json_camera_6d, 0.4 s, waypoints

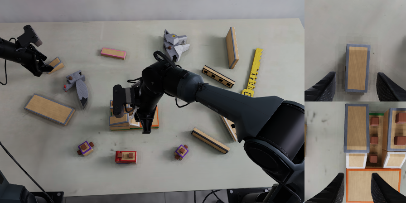R -40 37 668, -26 43 86, -8 -90 43, 31. L -389 -141 806, 38 11 92, 58 74 -34, 51. Camera 717, 2 -44 -90
{"right": {"position": [-0.040, 0.037, 0.668], "rotation": [-0.963, -0.041, -0.265, -0.079, -0.901, 0.427], "gripper": 0.031}, "left": {"position": [-0.389, -0.141, 0.806], "rotation": [0.717, -0.663, -0.217, 0.582, 0.740, -0.337], "gripper": 0.051}}

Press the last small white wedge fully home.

{"right": {"position": [-0.047, 0.045, 0.673], "rotation": [-0.997, 0.072, -0.032, -0.078, -0.933, 0.350], "gripper": 0.000}, "left": {"position": [-0.389, -0.141, 0.806], "rotation": [0.716, -0.664, -0.216, 0.584, 0.740, -0.334], "gripper": 0.052}}
